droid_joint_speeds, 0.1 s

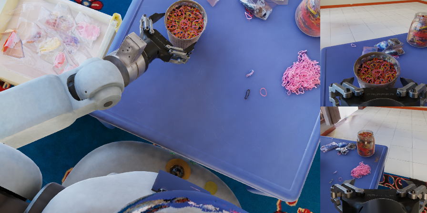R joints -110 77 72 137 18 -34 -39, 303 -330 584, 79 21 -58, 26 -96 0, 104. L joints 68 -47 2 -116 -41 22 -23, 451 135 460, 79 -29 -55, -34 -94 0, 103. Camera 113 39 1391, 15 7 -99, 41 -91 0

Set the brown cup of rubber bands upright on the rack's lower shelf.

[0.00, 0.00, 0.00, 0.00, 0.00, 0.00, 0.00, 0.00, -0.08, -0.06, 0.04, 0.11, 0.03, 0.00, 0.03, 0.00]
